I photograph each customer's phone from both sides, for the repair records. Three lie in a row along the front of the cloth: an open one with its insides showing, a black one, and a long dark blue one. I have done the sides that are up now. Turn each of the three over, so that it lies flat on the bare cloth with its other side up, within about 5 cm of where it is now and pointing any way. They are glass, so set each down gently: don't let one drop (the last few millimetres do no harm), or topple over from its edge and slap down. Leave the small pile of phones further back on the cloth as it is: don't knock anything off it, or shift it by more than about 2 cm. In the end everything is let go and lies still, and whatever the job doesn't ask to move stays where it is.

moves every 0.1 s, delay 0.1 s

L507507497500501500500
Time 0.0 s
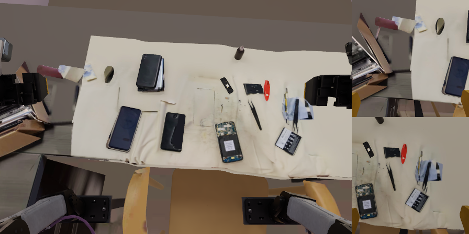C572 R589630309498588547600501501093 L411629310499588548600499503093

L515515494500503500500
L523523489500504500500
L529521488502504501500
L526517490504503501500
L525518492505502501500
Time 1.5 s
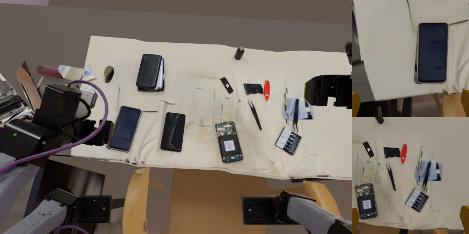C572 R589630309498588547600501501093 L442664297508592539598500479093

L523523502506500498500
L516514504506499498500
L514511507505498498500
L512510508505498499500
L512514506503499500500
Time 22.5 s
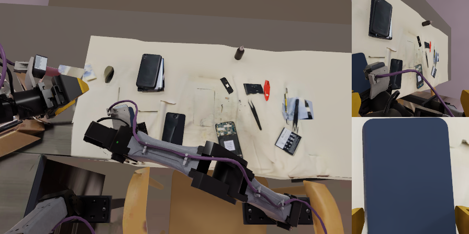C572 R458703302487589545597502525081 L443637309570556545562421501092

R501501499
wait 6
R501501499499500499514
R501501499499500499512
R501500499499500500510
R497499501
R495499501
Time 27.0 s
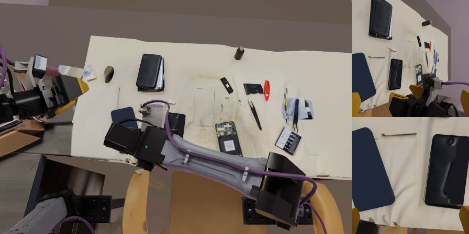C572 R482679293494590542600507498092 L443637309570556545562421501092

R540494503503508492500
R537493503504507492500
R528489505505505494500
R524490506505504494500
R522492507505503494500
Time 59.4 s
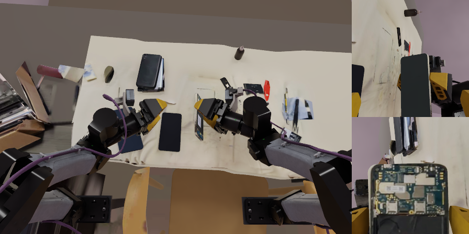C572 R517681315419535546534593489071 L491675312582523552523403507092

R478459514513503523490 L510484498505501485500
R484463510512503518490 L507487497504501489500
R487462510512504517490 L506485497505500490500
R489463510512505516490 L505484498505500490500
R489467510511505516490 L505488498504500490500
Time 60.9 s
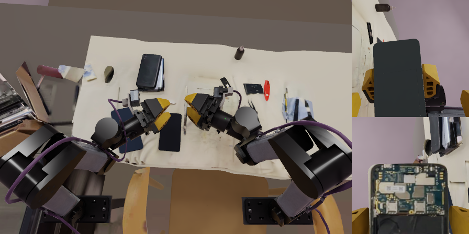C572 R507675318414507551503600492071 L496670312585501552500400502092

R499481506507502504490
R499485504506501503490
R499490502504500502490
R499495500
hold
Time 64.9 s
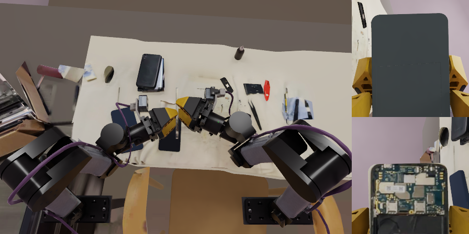C572 R500670314411500546499600498071 L501670305589500545499400501071

R500500499500500500523
R500500500500500500517
R500502500
R500503500 L500498500
R500503500 L500498500
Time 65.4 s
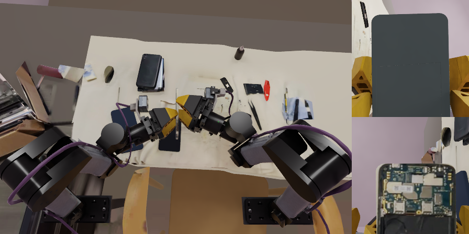C572 R500669314411499546498600499092 L501670305589501545500400502071

R512503510499504499500 L502497498502500502490
R523503520499508499500 L503497496502501505490
R526503522499509499500 L503497495503501506490
R532498514499506497500 L508498496504501510490
R535493503498501494500 L513503496505501514490
R537491497498499492500 L516504497505501516490
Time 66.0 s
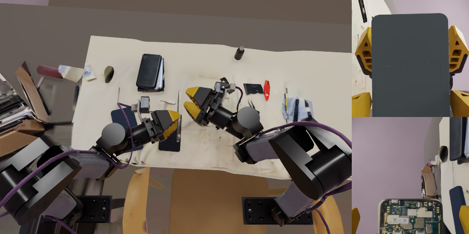C572 R510666322416497555497600501092 L504669301591507540507400502071

R538497489496497487500 L518502501507500517490
R535509484492495482500 L519502504507498518490
R534515482489494479500 L518503505507498519490
R534516480488493478500 L518504505507498520490
R532516479486493478500 L517504506508498520490
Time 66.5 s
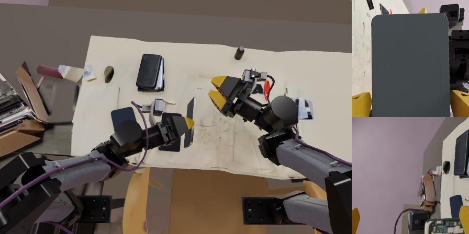C572 R525654322418503557508599507092 L511670298591521536523403497071

R530511480487493479500 L516504505508498520490
R530507478487492480500 L516503504508498520490
R530507475487492480500 L516502504508499520490
R529507473486492481500 L516500505509499519490
R527504470486492482500 L516501505509499520490
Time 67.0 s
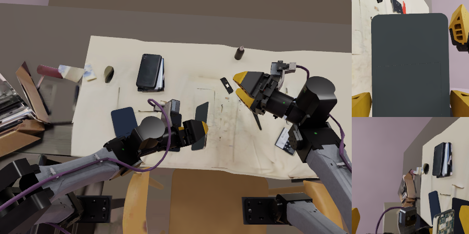C572 R540647321421523557532595505092 L519671296586538534544410492071

R527501467487492482500 L516505505508499521490
R526499466487492484500 L515510505508499521490
R525496463488492484500 L514517505507499523490
R524494462487492485500 L513520504507499524490
R522496464487492486500 L513518505507499523490
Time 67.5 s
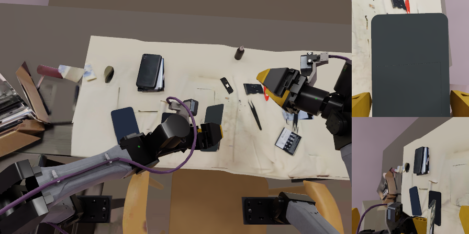C572 R554637316429543556553585503092 L527671294578552534559421484071

R512506470486493491500 L515518504508500525490
R503517475486494496500 L517520504509500527490
R497521480487495499500 L517524503510501530490
R498518486489497500500 L514528502510501531490
R499514490491498501500 L509533503510501533490
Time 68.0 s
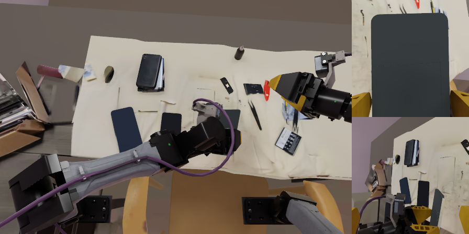C572 R559633311431552551562579503092 L538674292565568534576439477071

R500513492492498501500 L505535505510501533490
R500511493493499501500 L501538506510502534490
R499507494495499501500 L496539506511502534490
R498503495497500501500 L492540506511502535490
R499502497 L489541506511502535490
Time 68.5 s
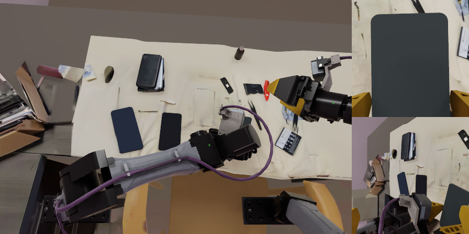C572 R559636309431555546562578499092 L546685291543583536589467470071

L486540507509502530490
L482537508508501525490
L480532509507500520490
L485522510507500516490
L489518509506500512490
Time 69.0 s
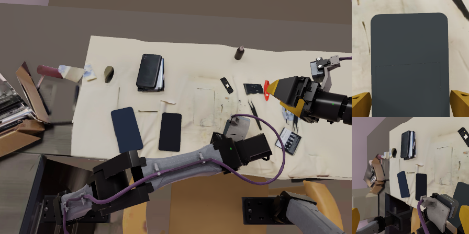C572 R559637308431555546562579499092 L545696290524589539594489466071

L491516508506500510490
L490517508505500509490
L491519508505500509490
L491519508505500508490
L491521508505500508490
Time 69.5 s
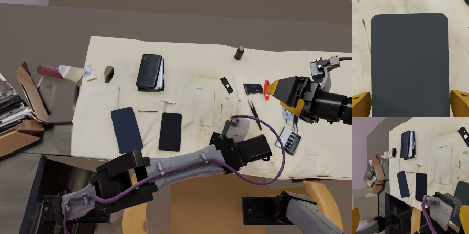C572 R559637308430556546562579498092 L545699290522589539594492466071

L491522508505500508490
L491522508505500508490
L490522507505500508490
L489520507505500508490
L489518507505499508490
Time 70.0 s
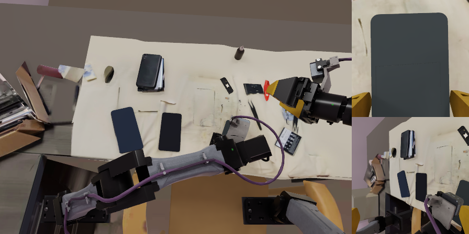C572 R559637308430556546562579498092 L545700290522589539594492465071

L490517507505500508490
L490516507505500508490
L491515506504500507490
L493509504503500505490
L495503503501499503490
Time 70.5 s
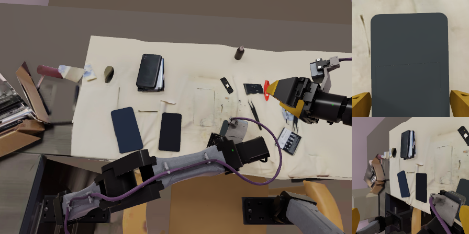C572 R559637308430555546562579498092 L544703291518589542594497465071

L495503502
L496503501
L496503501
L496503500
L497503500
L497502500
L498502500
L498502500
L498502500
L498502500
L499502499
L499502499
L499502499
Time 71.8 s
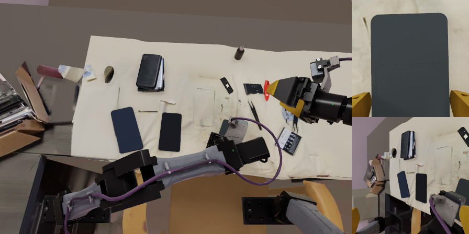C572 R559637308431555546562579498092 L543704292517589543594499465071

L499502499
hold
hold
L499501500500501501523
L499501499500501501523
L499501499500501500517
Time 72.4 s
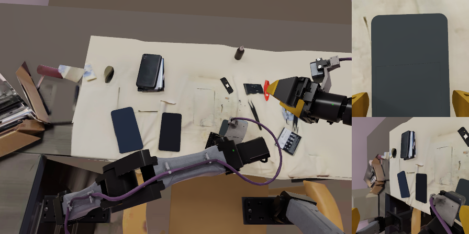C572 R559637308431555546562579498092 L543704292516589543594499466084

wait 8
L499501499
L498501499
L499501498
L499501498
L499501498
L499501499
L499501498
L499501498
L502483499500500497500
L505466500501500493500
L508445501502500488500
L511426502503500483500
L513427502503500483500
L505422502503497487500
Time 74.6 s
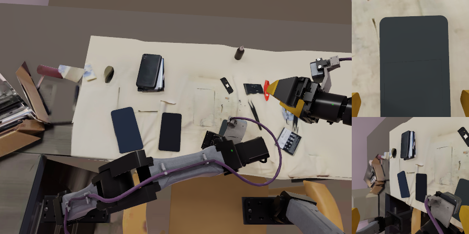C572 R559637308431555546562579498092 L542699292518588544594498465092

L493426502501493492500
L476427503500489496500
L465421505500486496500
L473429506502489494500
L472433509503488494500
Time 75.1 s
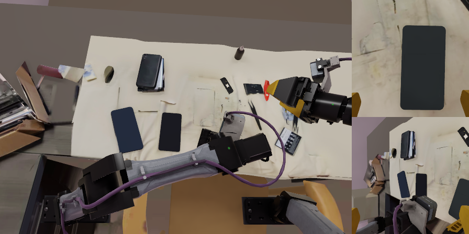C572 R559637308431555546562579498092 L536685290515589543596498471092

L469441510503488495500
L467445510503488496500
L462442510503487496500
L460444509503487496500
L459449508503487497500
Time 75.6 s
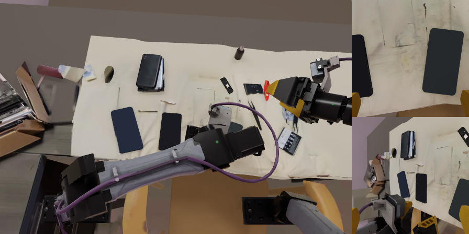C572 R559637308431555546562579498092 L523672291507590543599500483092

L468459507504490497500
L471465506504491498500
L474468506504492498500
L475467506504492497500
L477465507504492496500
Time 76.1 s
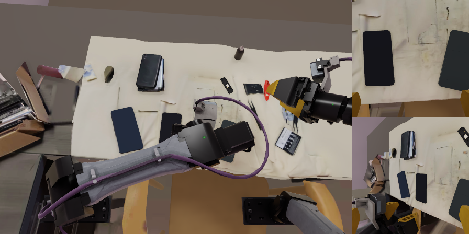C572 R559637308431555546562579498092 L515667291501591542599504490092

L479465507504493495500
L482467507504494495500
L483469506504495495500
L484470505504495495500
L484470505504495495500
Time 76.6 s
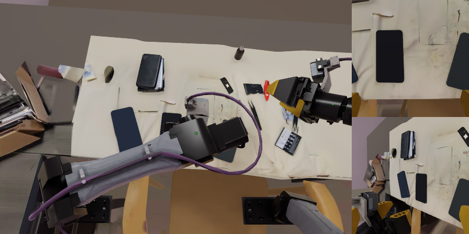C572 R559637308431555546562579498092 L510665291498591542600505494092

L485471505505495495500
L488472505505495495500
L490473505505496495500
L492474505505496495500
L493474506505496494500
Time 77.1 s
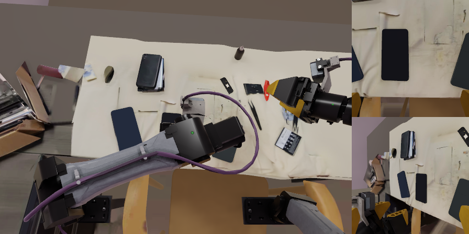C572 R559637308431555546562579498092 L508664291496591541600506496092

L493474506505496494500
L494474506505497494500
L495476505505497495500
L497482504504498496500
L501490502502499497500
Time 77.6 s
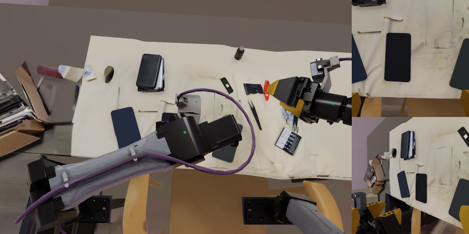C572 R559637308431555546562579498092 L506659292498590544600503498092

L503495502
L503497501
L503498501
L502500500
hold
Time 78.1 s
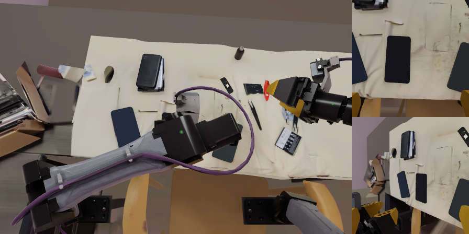C572 R559637308431555546562579498092 L506657292499589545600502499092

hold
hold
hold
hold
hold
